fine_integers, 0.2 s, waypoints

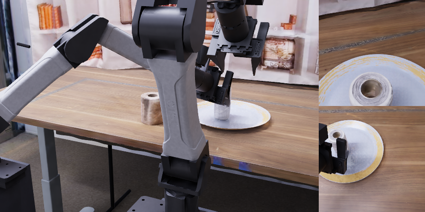R 333 -258 223, 72 -2 -70, -2 -100 1, 74. L 535 -150 64, 88 -27 -39, -30 -95 -2, 74. Camera -590 -483 460, 85 40 -33, 42 -91 0
33260,-25790,22285,28782,-164,12135,7370,53491,-14957,6377,24680,-4000,16361,7400

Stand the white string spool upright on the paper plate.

33260,-25790,22283,28790,-163,12119,7370,51169,-14205,10138,24381,-3775,16706,7370
